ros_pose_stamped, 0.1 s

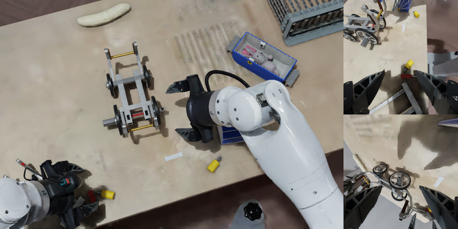R 521 -72 92, 41 50 -76, -87 -1 -49, 86. L 409 161 58, 18 -51 -84, -97 -21 -8, 72. Camera 175 26 1003, 35 -9 -93, -26 -97 0
right_pose: {position: {x: 0.5210, y: -0.0717, z: 0.0923}, orientation: {x: -0.712, y: 0.611, z: 0.006, w: 0.347}}
right_gripper: {position: 0.0860}
left_pose: {position: {x: 0.4094, y: 0.1615, z: 0.0575}, orientation: {x: 0.738, y: -0.612, z: 0.244, w: 0.146}}
left_gripper: {position: 0.0724}

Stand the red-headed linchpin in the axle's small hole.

right_pose: {position: {x: 0.5227, y: -0.0717, z: 0.0943}, orientation: {x: -0.711, y: 0.611, z: 0.004, w: 0.348}}
right_gripper: {position: 0.0858}
left_pose: {position: {x: 0.3969, y: 0.1710, z: 0.0561}, orientation: {x: 0.748, y: -0.605, z: 0.227, w: 0.147}}
left_gripper: {position: 0.0737}
